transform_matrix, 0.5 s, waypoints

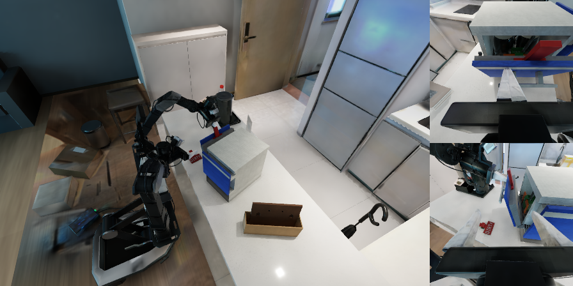R 247 -52 260, 88 44 -18, 44 -90 0, 101. L 475 49 232, 31 -90 -32, -95 -32 0, 0. Camera 87 -825 1055, 27 66 -70, 93 -38 0
right matrix: 0.161 0.443 0.882 0.247 0.081 -0.896 0.436 -0.052 0.984 0.001 -0.180 0.260; gripper: 0.101
left matrix: 0.108 -0.946 0.306 0.475 -0.304 -0.324 -0.896 0.049 0.946 0.003 -0.323 0.232; gripper: 0.000

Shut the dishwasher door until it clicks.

right matrix: 0.162 0.443 0.882 0.247 0.082 -0.897 0.435 -0.052 0.983 0.002 -0.182 0.261
left matrix: 0.101 -0.949 0.298 0.484 -0.305 -0.315 -0.899 0.014 0.947 0.000 -0.321 0.251
